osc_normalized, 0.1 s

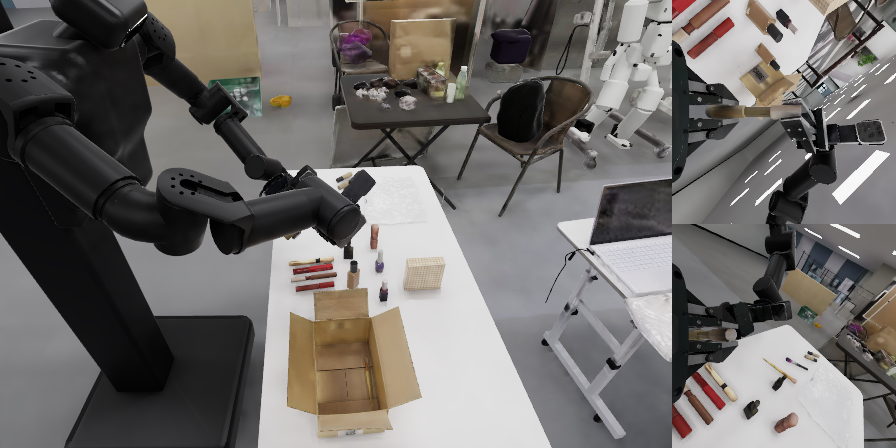R 447 9 234, -26 82 -51, 69 -21 -69, 18. L 378 0 170, 26 -97 0, -64 -17 75, 18. Camera 492 -793 860, 0 77 -64, 100 -1 0

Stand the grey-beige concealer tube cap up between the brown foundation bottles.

[0.011, 0.002, 0.009, 0.000, 0.000, 0.000, 1.00, 0.000, 0.000, 0.000, 0.000, 0.000, 0.000, 1.00]
